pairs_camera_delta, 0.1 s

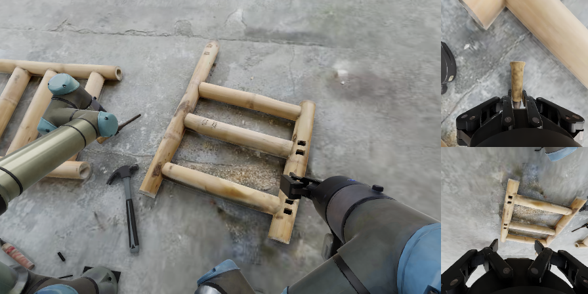R 191 66 445, 9 -11 99, -99 -10 8, 87. L -472 -76 951, 6 38 92, -59 -73 34, 27. Camera 857, -6 -37 -93

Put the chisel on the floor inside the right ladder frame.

L: position x=+1 y=-18 z=-42 rotation rx=+0.4 ry=+0.1 rz=+0.2 grip=-27
